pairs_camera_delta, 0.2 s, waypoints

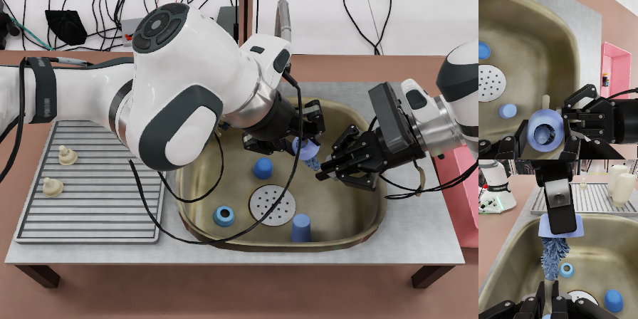R 154 23 728, -81 37 45, -7 -83 55, 12. L 110 -26 678, 55 31 78, 82 -35 -45, 44. Camera 873, 0 -56 -83

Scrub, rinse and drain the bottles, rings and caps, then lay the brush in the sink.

R: position x=+4 y=+4 z=-5 rotation rx=-0.5 ry=+0.1 rz=+0.7 grip=-12 | L: position x=+0 y=+0 z=+0 rotation rx=-0.1 ry=+0.0 rz=+0.0 grip=-40
